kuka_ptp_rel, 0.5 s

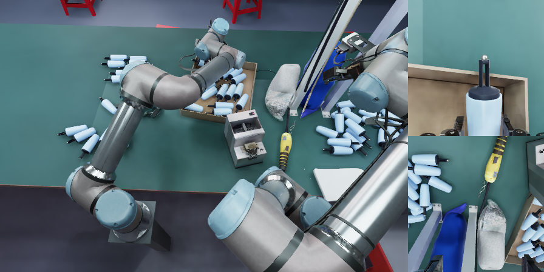R joints 46 -126 110 -95 -71 -41, 378 -379 429, 48 0 -88, -2 100 -1, 88. L joints 59 -30 46 -113 -71 64, 859 59 42, 25 22 -94, 97 -9 24, 45. Camera -169 36 988, 50 1 -86, 4 -100 0

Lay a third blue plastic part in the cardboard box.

L: PTP_REL {A1 0.07, A2 -3.61, A3 -2.08, A4 5.32, A5 -0.17, A6 0.56}
L: GRIP(45.8)
